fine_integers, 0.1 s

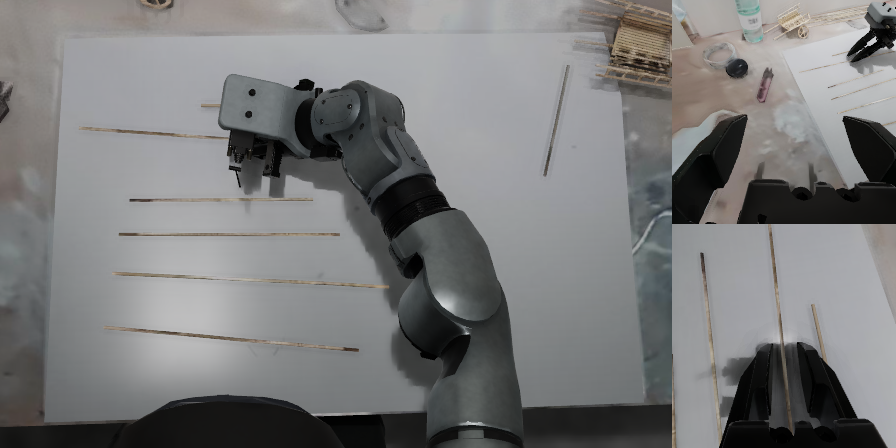R 350 10 18, 7 62 -78, 99 -13 -1, 19. L 156 281 181, 77 -30 -57, -34 -94 3, 82. Camera 143 13 848, 14 -12 -98, 2 -99 12
35049,1046,1808,-19640,-17164,-6767,1906,15573,28092,18077,25882,-4332,13510,8180

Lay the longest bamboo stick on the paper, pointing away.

34996,572,571,-19689,-17356,-6551,1852,15571,28102,18083,25887,-4332,13513,8180
